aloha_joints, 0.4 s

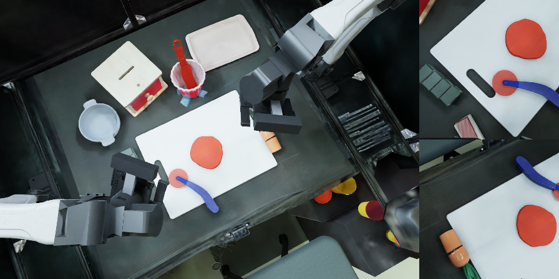R joints 4 78 69 -58 -19 -44, -77 -182 164, -39 31 -87, 53 85 7, 74. L joints -25 90 77 -64 -26 -71, -124 169 145, 28 -38 -88, -73 -68 6, 72. Camera -194 26 852, 18 -10 -98, -47 -88 0
[-0.431, 1.574, 1.339, -1.122, -0.446, -1.234, 0.98, 0.063, 1.355, 1.202, -1.006, -0.329, -0.775, 0.99]

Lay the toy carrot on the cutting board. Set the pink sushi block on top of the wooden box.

[-0.500, 1.711, 1.325, -1.290, -0.331, -1.874, 0.98, 0.238, 1.403, 1.027, -1.050, -0.292, -1.140, 0.99]
